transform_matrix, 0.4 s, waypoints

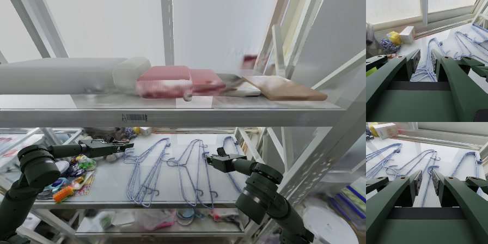R 533 -144 126, 72 18 -67, 23 -97 0, 23. L 600 290 152, 72 -41 -57, -49 -87 0, 26. Base. Camera 107 0 622, 83 0 -55, 0 -100 0
right matrix: 0.652 0.234 0.721 0.533 0.155 -0.972 0.176 -0.144 0.742 -0.004 -0.670 0.126; gripper: 0.023
left matrix: 0.497 -0.492 0.715 0.600 -0.277 -0.871 -0.406 0.290 0.823 0.004 -0.569 0.152; gripper: 0.026
base: 0.000 0.000 0.000

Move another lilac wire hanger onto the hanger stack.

right matrix: 0.652 0.235 0.721 0.533 0.155 -0.972 0.176 -0.144 0.742 -0.003 -0.670 0.126; gripper: 0.024
left matrix: 0.497 -0.491 0.716 0.600 -0.276 -0.871 -0.406 0.290 0.823 0.004 -0.568 0.152
base: 0.000 0.020 -0.001
